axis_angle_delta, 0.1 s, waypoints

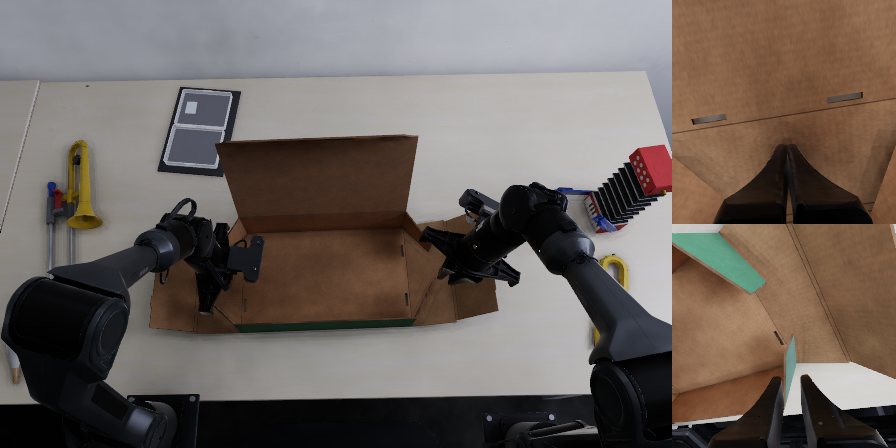R 259 -168 128, -12 30 -95, -34 -91 -25, 12. L 261 227 20, -2 -5 -100, -100 4 2, 0. Camera 9 -2 911, 39 3 -92, 5 -100 -1

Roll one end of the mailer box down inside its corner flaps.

right position: 1.3 -5.9 1.0; rotation: -0.03 -0.80 0.60 11.7
left position: -1.0 0.0 -1.2; rotation: 0.28 0.96 -0.02 1.5
